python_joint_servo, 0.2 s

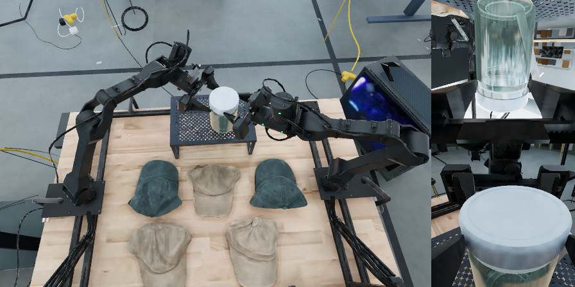R joints -22 72 51 6 14 5, 200 -91 277, 59 76 -27, 79 -61 0, 78. L joints 43 130 116 -28 75 38, 243 -33 250, -56 -81 -19, 83 -56 -3, 80. Camera -257 -8 940, 44 -2 -90, -6 -100 0
right.servo_j([-0.388, 1.258, 0.887, 0.100, 0.252, 0.079])
right.gripper.move(0.078)
left.servo_j([0.747, 2.276, 2.017, -0.484, 1.309, 0.670])
left.gripper.move(0.080)

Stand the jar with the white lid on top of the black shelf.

right.servo_j([-0.465, 1.250, 0.876, 0.116, 0.080, 0.025])
right.gripper.move(0.068)
left.servo_j([0.736, 2.289, 2.052, -0.530, 1.313, 0.706])
